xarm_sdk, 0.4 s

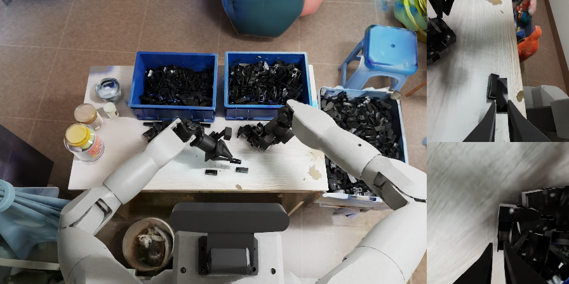R 570 -200 42, -12 13 -98, 72 69 0, 12. L 482 -23 93, -27 -77 -58, -92 3 38, 13. Camera 59 13 1268, 38 2 -92, 1 -100 -2
right.set_servo_cartesian([569.6, -200.1, 42.0, 179.8, -10.1, 133.7])
right.set_gripper_position(118)
left.set_servo_cartesian([482.4, -22.8, 93.4, 146.7, -45.7, -66.8])
left.set_gripper_position(121)

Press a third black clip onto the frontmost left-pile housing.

right.set_servo_cartesian([572.0, -202.7, 35.6, 179.9, -10.1, 133.0])
right.set_gripper_position(127)
left.set_servo_cartesian([483.6, -22.4, 94.2, 146.8, -45.7, -66.9])
left.set_gripper_position(0)
